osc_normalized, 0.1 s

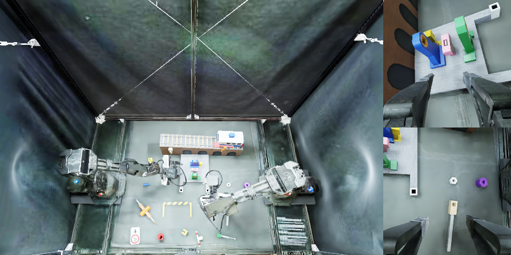R -75 -127 172, 37 -29 -88, -3 -95 30, 50. L 77 64 90, 18 -78 -60, -93 6 -36, 38. Camera -228 7 1228, 44 0 -90, 0 -100 0

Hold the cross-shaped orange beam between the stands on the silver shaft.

[-0.017, -0.044, 0.011, -0.029, 0.107, 0.008, -0.58, -0.016, 0.034, 0.008, -0.089, -0.034, 0.005, -0.20]
